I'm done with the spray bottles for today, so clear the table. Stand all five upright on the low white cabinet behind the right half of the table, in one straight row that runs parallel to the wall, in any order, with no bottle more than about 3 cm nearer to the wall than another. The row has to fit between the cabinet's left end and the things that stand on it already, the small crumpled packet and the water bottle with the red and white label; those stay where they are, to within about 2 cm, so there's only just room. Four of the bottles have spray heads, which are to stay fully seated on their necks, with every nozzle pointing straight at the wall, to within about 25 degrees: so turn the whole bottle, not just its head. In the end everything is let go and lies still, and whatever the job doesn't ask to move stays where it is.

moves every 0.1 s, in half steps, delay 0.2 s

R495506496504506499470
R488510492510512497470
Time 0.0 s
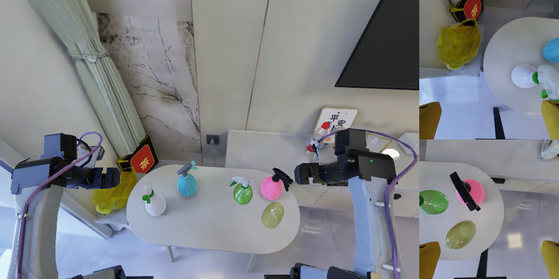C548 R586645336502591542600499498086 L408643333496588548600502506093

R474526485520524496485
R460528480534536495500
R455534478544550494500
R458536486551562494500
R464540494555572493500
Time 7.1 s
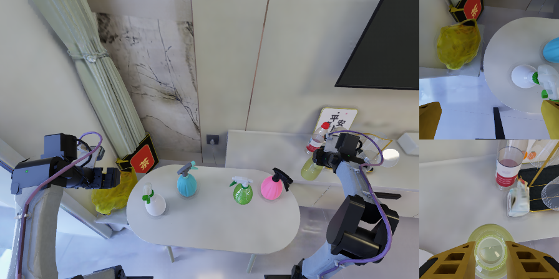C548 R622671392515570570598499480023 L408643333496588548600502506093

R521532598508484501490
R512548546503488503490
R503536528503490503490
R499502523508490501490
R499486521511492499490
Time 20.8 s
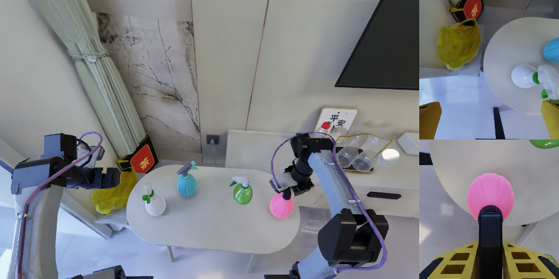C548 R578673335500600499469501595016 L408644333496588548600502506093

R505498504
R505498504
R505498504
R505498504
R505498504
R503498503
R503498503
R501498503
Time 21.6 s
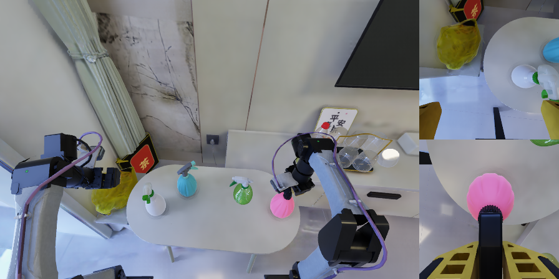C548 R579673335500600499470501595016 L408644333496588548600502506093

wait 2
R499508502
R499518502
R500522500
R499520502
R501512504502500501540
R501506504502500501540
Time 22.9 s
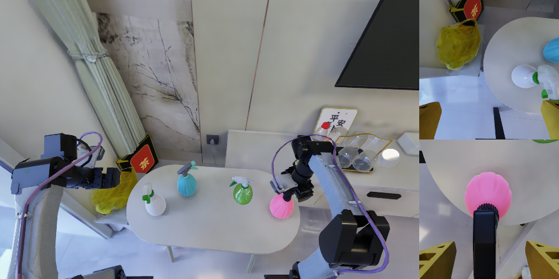C548 R579675335500600502470499595063 L408644333496588548600502506093

R499506497
R489492496497506501500
R477478492497510503500
R455466495489524513500
R434454496484534522500
R406468502478536539495
R387494502471536554495
R375510508470532564500
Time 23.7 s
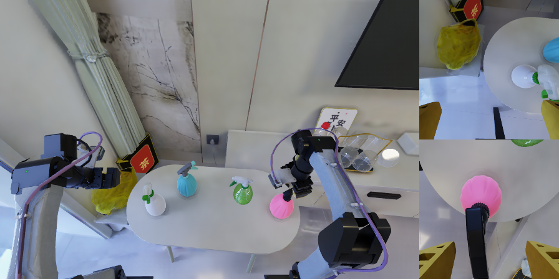C548 R574667338496600506480493598062 L408644333496588548600502506093

R368508520476530570500
R364502521481528574500
R363496523485528575500
R362490527491526577500
R360482526494524578500
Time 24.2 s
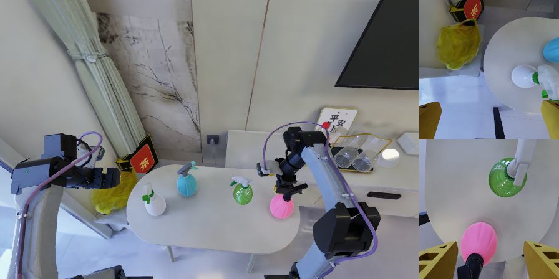C548 R554667341463593501498498600059 L408644333496588548600502506093

R376474529499522571500
R390466530503520565500
R422468530504516550500
R444478527504512537500
R461482522504508527500
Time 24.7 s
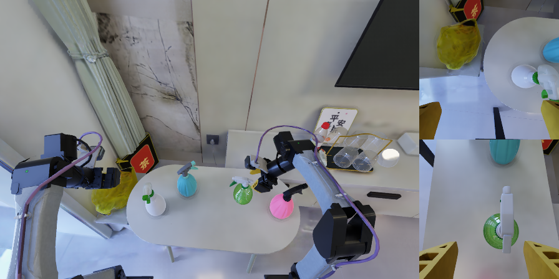C548 R537668344435576506512502599059 L408644333496588548600502506093

R468486512502504520500
R471484505500500517500
R473484499499498516500
R473486497497496516500
R474486495497496514500
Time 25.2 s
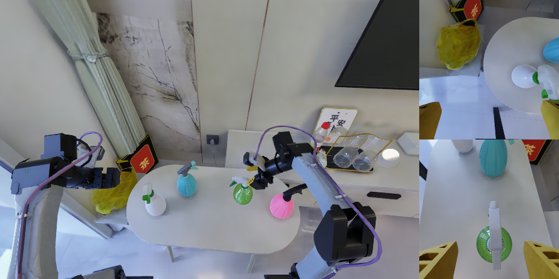C548 R535667347432573511517500599059 L408644333496588548600502506093

R474486495497496514500
R476488496497496514500
R476488496497496514500
R474488495497496514500
R476488496497496514500
R476488496497496514500
R476486496497496514500
R474488495497496514500
R476488496497496514500
R476486496497496514500
R476488496497496514500
R476488496497496514500
R476488496497496514500
R476488496497496514500
R476488496497496514500
R478488497498498512500
R484492499499498508500
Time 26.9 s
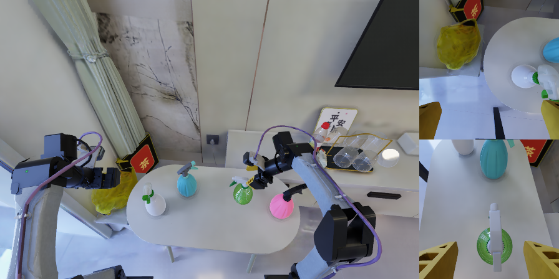C548 R534667347430571510516501599059 L408644333496588548600502506093

R491496501
R496498501
R496500501
hold
R494524506495500502500
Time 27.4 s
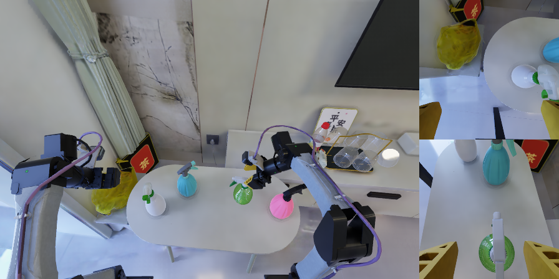C548 R532666347428569510515501599059 L408644333496588548600502506093

R494550511493500502500
R494570513491500501500
R494580517493500502500
R493576521
R493568521
R494550519
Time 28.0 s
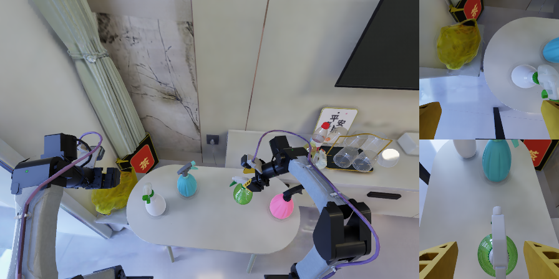C548 R532674347428569509515503599059 L408644333496588548600502506093

R495540515
R496532511496500501460
R496530507494500500460
R496528505492500499462
R497528503492500499481
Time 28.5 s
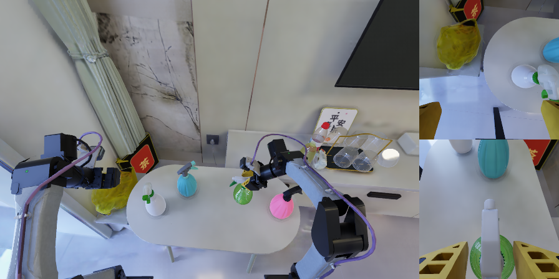C548 R532678349427568510515501599017 L408644333496588548600502506093

R497528501492500499486
R497528501492500499486
R497528501492500499486
R503498503494502500490
R510468508496506499490
R540446533499524497490
R571428558504540495490
R599438580504558495490
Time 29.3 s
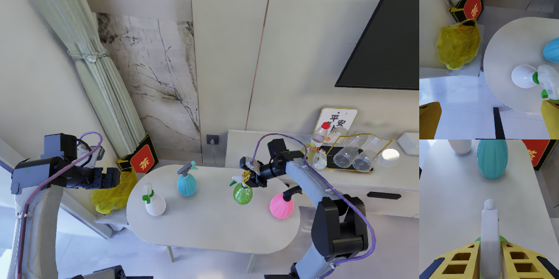C548 R532675351427568512516501599015 L408644333496588548600502506093

R619450591504568495490
R621474598499574496490
R621484611502576494490
R622484618504578495490
R627486624506580494490
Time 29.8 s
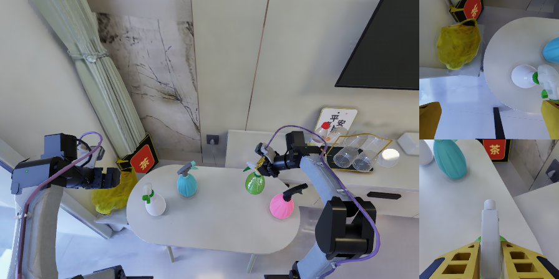C548 R552671367438569538556505583015 L408644333496588548600502506093

R632490626506580494490
R635490624508582494490
R639486626509584492490
R641480624511584491490
R646478624511586491490
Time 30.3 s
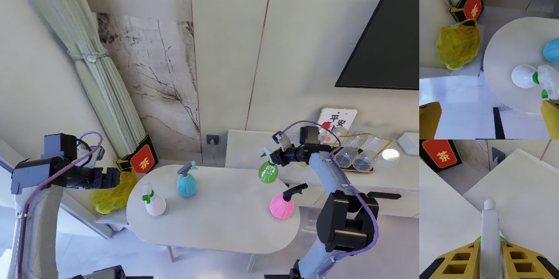C548 R570672383458571557584506554015 L408644333496588548600502506093

R649478621512586489490
R652488611508588490490
R653496603506588489490
R631508591510572491490
R608516579515554493490
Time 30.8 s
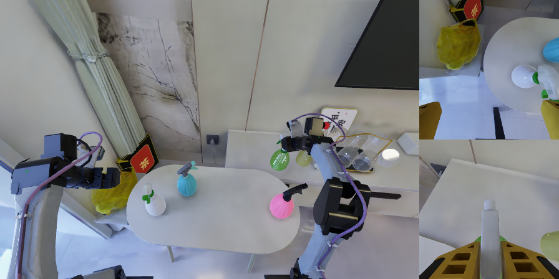C548 R592673405492572569600504508015 L408644333496588548600502506093

R579518552513536492490
R559510539513522492490
R549492529514518490490
R544486526514514490490
R543490521512514489490
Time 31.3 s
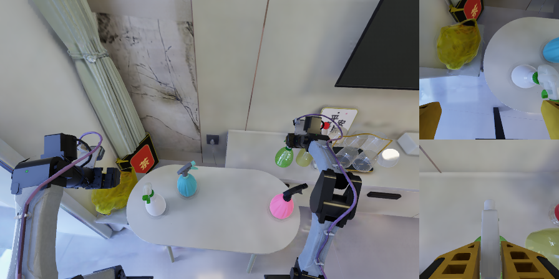C548 R598678411500571570600505496015 L408644333496588548600502506093

R542494519510514489490
R541496516508514490490
R541498516508514490490
R540498514506514489490
R540498514506514489490
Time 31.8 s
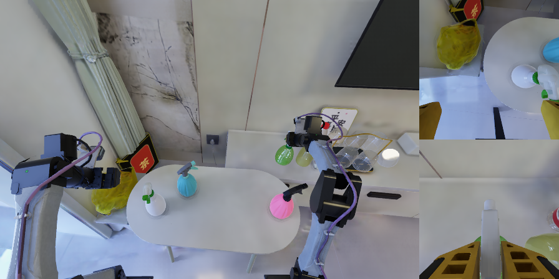C548 R598677412500570571600504496015 L408644333496588548600502506093

R540498514506514489490
R540498514506514489490
R540498514506514489490
R536500512505512491490
R533500514504510493490
R532500513504510493490
R530500512504510493490
R530500512504510493490
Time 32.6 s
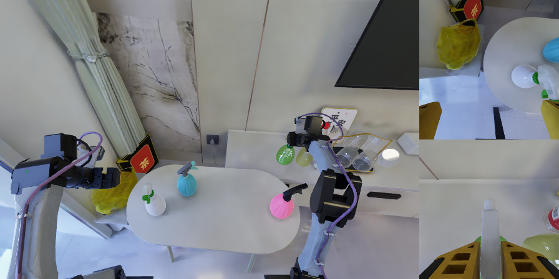C548 R599677412502570572600503494015 L408644333496588548600502506093

R530500512504510493490
R530500512504508493490
R530500512504508493490
R526500511504508493490
R520498511504506495490
R518498510504506495490
R516498510504506495490
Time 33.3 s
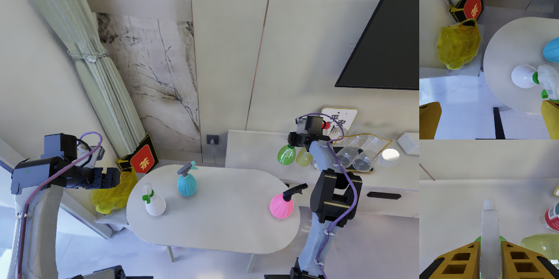C548 R601678412504569572600502492015 L408644333496588548600502506093

R516498510504506495490
R516498510504506495490
R516498510504504495490
R516500510503504497490
R513500506
R513500506
R513498506
R513498506
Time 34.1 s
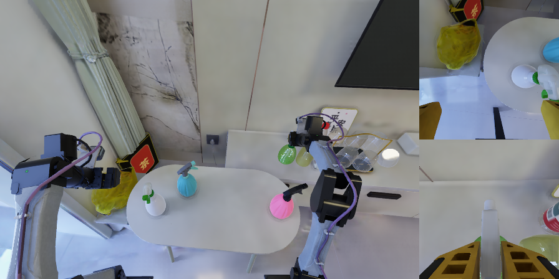C548 R602678413505569572600502492015 L408644333496588548600502506093

R521494512503506497490
R529492514506506496490
R532508511503506497490
R530520506503506497490
R523518506503506497490
R515520505
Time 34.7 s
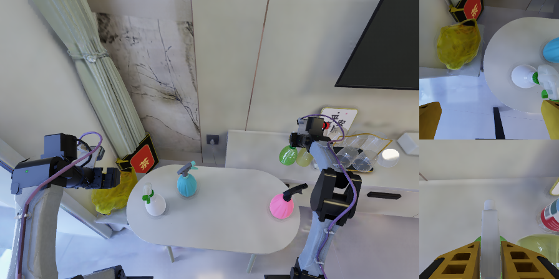C548 R605680414507569572599501489015 L408644333496588548600502506093

R509520503499502497537
R508518501498502499537
R507516498498502499527
R507514498
R505516498
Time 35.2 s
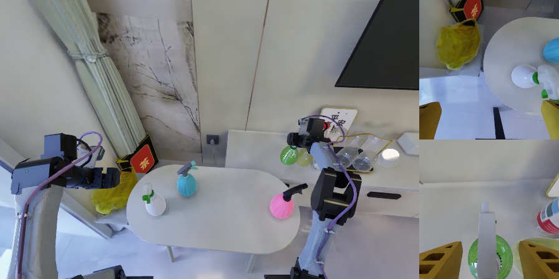C548 R606681415508568573599501488051 L408644333496588548600502506093

R506516496
R503484484 L517502506503508499465
R499452472501502498500 L534504512505516498465
R491412452501504498500 L569516526508532496482
R481374432501506498500 L600526541510546495500
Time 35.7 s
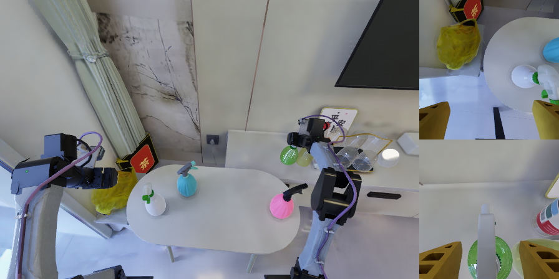C548 R606680414508567573599501488051 L410644333497588547600502503059

R465362393501520498520 L624536557512558496500
R452370363498534499520 L633540569513562494500
R442410336496548501510 L639540575515564493500
R440444329493556502500 L640542578515566493500
R453478321491566501500 L645528577520566490500
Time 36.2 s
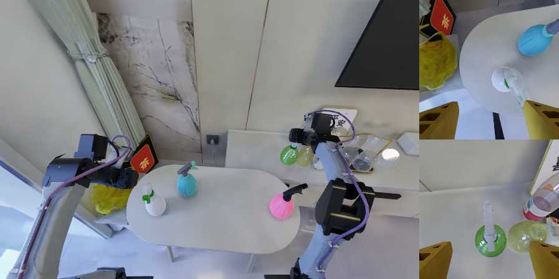C548 R599659396520565573596501473070 L434653343517587546594499467059

R467490318489572501500 L649512578525568488500
R475492314492576499500 L649512576524570487500
R478490311492580497500 L652514573522570486500
R481506308491580497500 L637508564520564486500
R484522306487582494500 L622502550518558485500
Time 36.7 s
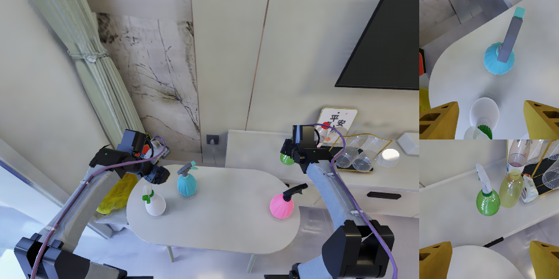C548 R588656371541567562583502444070 L458661354536584540576498435059

R494538318484574492500 L583492535515542486500
R503538332485566488500 L553486524514528490500
R519524365489554488500 L532484513511518491500
R527510397495542490500 L526482511509512492500
R533498427496530488500 L525484508506510494500
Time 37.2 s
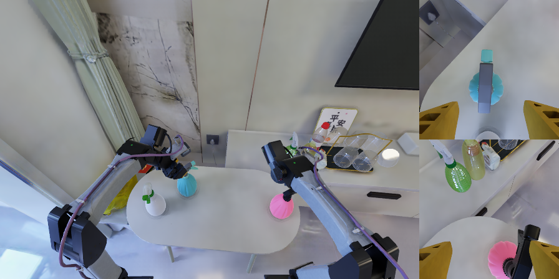C548 R579661346558571540554503416070 L471664361547581534560499420059

R530496443492518487500 L523486508506510494500
R525494452488508485500 L521488507506508494500
R523494457486504485500 L521492505504508493500
R522492459487502483500 L521492505504508493500
R522492459487500483500 L521492505504508495500
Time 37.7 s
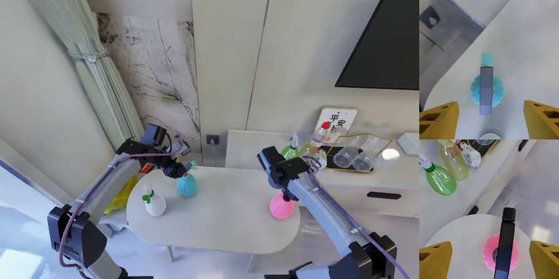C548 R581662343561571536545507411070 L471663361548581535559500419059

R522492461485500482500 L520492505504508495500
R520494460485498482500 L520492505504508495500
R520494460484498484500 L520492505504508495500
R520492460484498484500 L520492505504508495500
R520494460484498484500 L520492505504508495500
R520492460484498484500 L520492505504506495500
R520494460484498484500 L516494503504504495500
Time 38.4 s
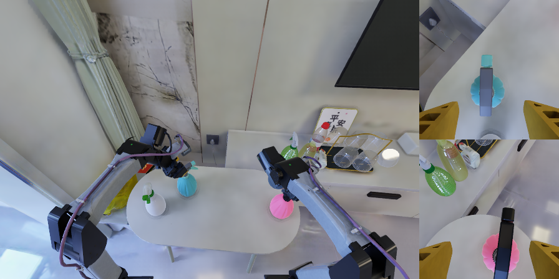C548 R581662343561571536544507411070 L472663361549580535558500418059

R520492460484498484500 L508494503
R520494460484498484500 L504496501
R520494460484498484500
R520494460484498484500
R520492460484498484500
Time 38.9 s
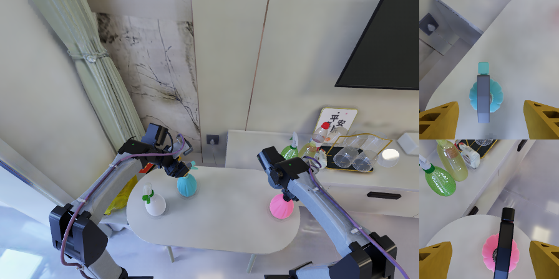C548 R581662342561571536545506411070 L474662362551579535557500418059

R520494460484498484500
R519492462486498485500
R518492466488498485500
R518492466487500487500
R517492468489500488500
R517492468489498488500
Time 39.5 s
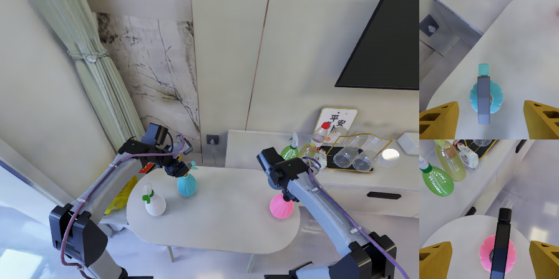C548 R581662342562570535545505411070 L474662362551578535556500417059

R517492468489498488500
R515492467489500488500
R515490469489500488500
R515488469489498488500
R517488470489498488500
R517490470489498488500
R519502469493500489508 L499528502496500501500
R522514467499502491508 L499554504493500502500
R517542474495502490500 L501572509495500502500
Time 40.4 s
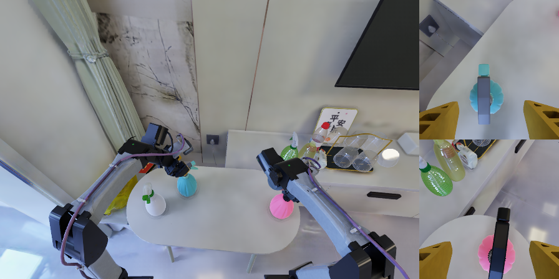C548 R582663341563570534545503411074 L474663362551578535556500417059

R511558491494502492500 L504578518
R506556502496502492500 L506568525
R504550506498502493500 L507560528
R505536504498502493500 L505546523
R507522498498502493500 L504534518
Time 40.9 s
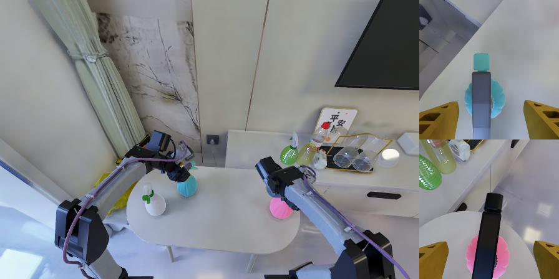C548 R582674339564570532544500410078 L475675363551580533556498417059

R508510494496500492460 L502524513499498502460
R510506491496500492460 L501520509497498501460
R512504489494500492460 L498520506495498502461
R512502489492500491462 L499522504495500502480
R511502487492500491472 L499522504495500502485
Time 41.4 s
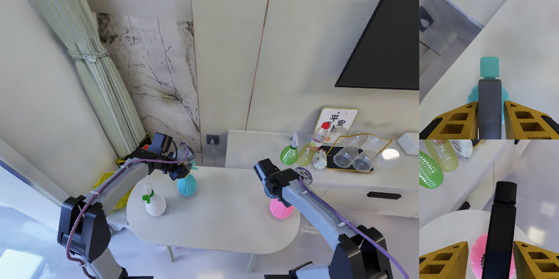C548 R582677341563570533544502410028 L475676365551579535556500417016

R511502487492500491485 L499522504495500502485
R511502487492500491485 L499522502495498502485
R512502485492500491485 L499522502
R515482488491498490490 L497500503494496504490
R516460491489498490490 L496480505496492507490
R511440531492484493490 L526456505496480505490
R504426569495470496490 L551438507496466505490
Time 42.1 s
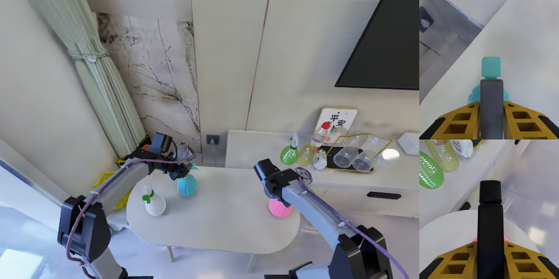C548 R582675342563569534545503411016 L476675365551579535557500418016

R504440607494454494490 L585448510499448504490
R498458637492440491490 L602468516499432502490
R491474657494430492490 L600502515496420507490
R484476670498426493490 L590518520495412509490
R482472678503422492490 L569530526497420508490
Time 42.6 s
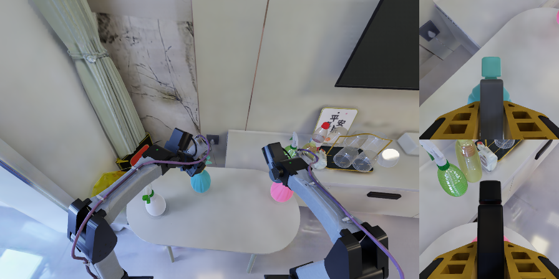C548 R583667360556569545563501422016 L497665362545578544571500429016

R478468683506420494490 L550538526498430506490
R476468682510420495490 L518534527501448504490
R475468679512420496490 L502524532505464504490
R473478672507418498490 L488506530507474504490
R473486664504418499490 L487496527509482503490
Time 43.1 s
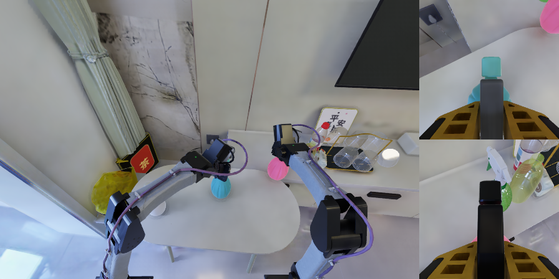C548 R583668392535570563588499453016 L513673362530580552588498452016

R480498633509434499490 L489494526509486503490
R487512599511450498490 L490494524508488503490
R485522550507466498490 L490494522508488503490
R483518530506476500490 L492496523508488503490
R485496520508484501490 L490494522509488503490
